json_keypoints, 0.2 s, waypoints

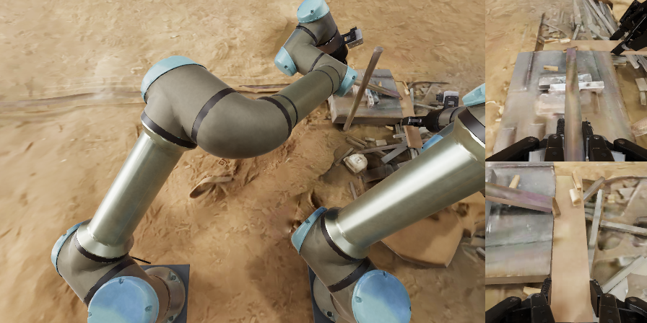R 541 -615 58, 51 -5 -86, -9 -100 1, 45. L 680 -370 145, -4 -64 -77, -100 7 -1, 22. Camera 72 23 809, 40 -2 -92, -2 -100 1
{"right": {"points": [480.3, -609.2, 161.2, 544.2, -582.8, 57.8, 538.3, -647.9, 58.2]}, "left": {"points": [684.9, -293.3, 237.4, 659.3, -368.0, 144.7, 700.9, -371.1, 145.1]}}

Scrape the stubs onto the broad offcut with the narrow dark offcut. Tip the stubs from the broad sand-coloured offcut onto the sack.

{"right": {"points": [480.3, -608.9, 161.1, 542.4, -602.8, 57.8, 540.1, -627.5, 57.9]}, "left": {"points": [682.8, -302.7, 228.6, 667.7, -379.4, 137.0, 688.0, -381.0, 137.2]}}
